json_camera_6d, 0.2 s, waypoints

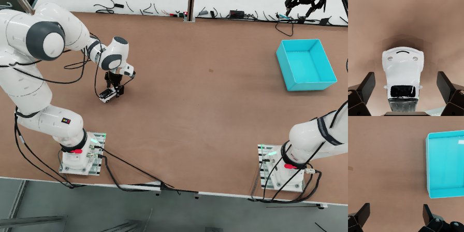R 555 -454 935, -2 46 89, 100 8 -2, 88. L -363 -142 1226, -32 63 71, 66 68 -31, 88. Camera 1085, 0 -41 -91
{"right": {"position": [0.555, -0.454, 0.935], "rotation": [0.077, -0.886, 0.458, 0.997, 0.076, -0.022], "gripper": 0.088}, "left": {"position": [-0.363, -0.142, 1.226], "rotation": [0.677, -0.372, 0.635, 0.663, 0.683, -0.306], "gripper": 0.088}}

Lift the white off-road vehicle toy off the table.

{"right": {"position": [0.555, -0.454, 0.935], "rotation": [0.077, -0.886, 0.458, 0.997, 0.076, -0.022], "gripper": 0.088}, "left": {"position": [-0.363, -0.141, 1.225], "rotation": [0.678, -0.368, 0.636, 0.662, 0.682, -0.311], "gripper": 0.048}}
